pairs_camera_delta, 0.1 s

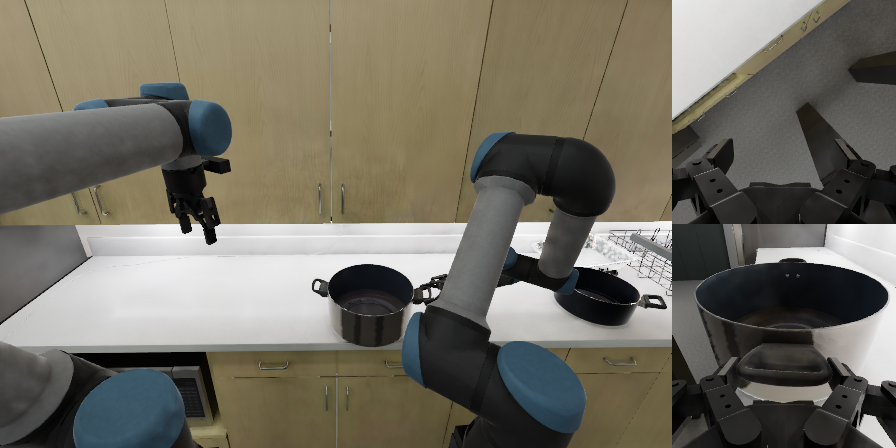R 305 243 1076, -92 31 23, 8 -41 91, 74. L -300 24 684, 2 90 43, 81 24 -53, 85. Camera 800, 0 -91 -41

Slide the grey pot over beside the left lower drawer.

R: position x=+0 y=+0 z=+0 rotation rx=+0.0 ry=+0.0 rz=+0.0 grip=-40 | L: position x=+29 y=-7 z=+45 rotation rx=+0.4 ry=+5.7 rz=-2.8
